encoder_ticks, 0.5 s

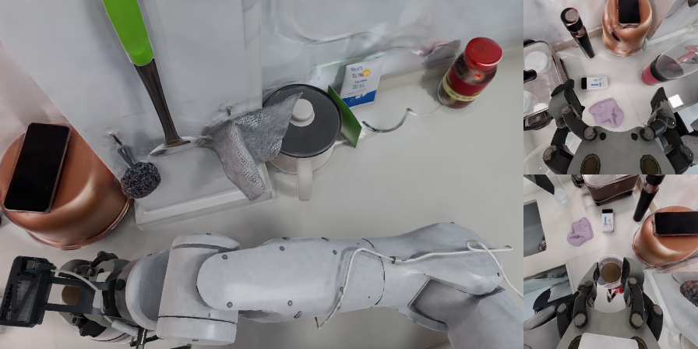R joints -19 -82 21 -101 -31 13 59, 375 215 289, 27 76 -59, 94 -34 0, 39. L joints 101 -53 -144 -121 12 -31 -81, 355 446 303, 74 -30 -60, -38 -93 -1, 121. Camera 234 -10 866, 38 -11 -92, -28 -96 0
1836,1110,2292,904,1701,2191,2718,39,3199,1448,410,676,2182,1693,1129,121

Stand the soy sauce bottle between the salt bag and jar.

1856,1155,2338,844,1740,2199,2766,0,3199,1448,410,676,2182,1693,1129,121
